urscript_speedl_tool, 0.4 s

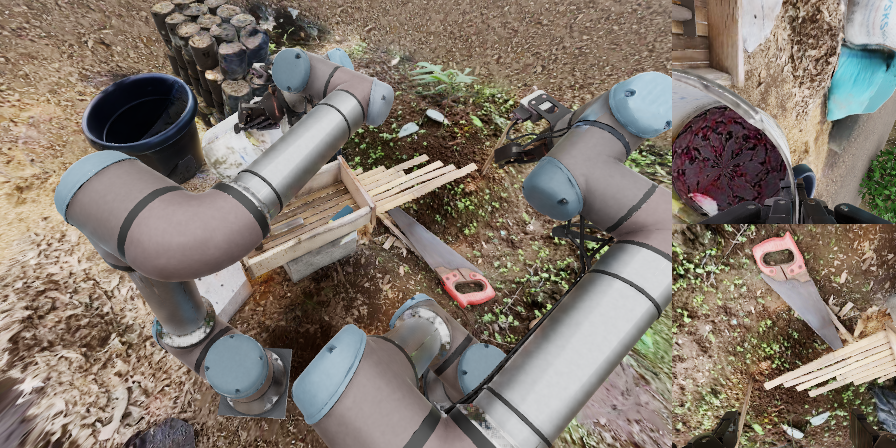R 380 562 490, 3 88 48, -100 2 3, 87. L -238 645 674, -82 57 3, -55 -76 -36, 5. Camera 1064, 0 85 52, 100 0 0

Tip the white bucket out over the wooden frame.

speedl(in_tool([0.000, 0.000, 0.000, 0.00, 0.00, 0.00]), a=5) # right
rq_move(1) # right
speedl(in_tool([0.071, -0.029, 0.233, 0.45, 0.76, -1.10]), a=5) # left
rq_move(254) # left
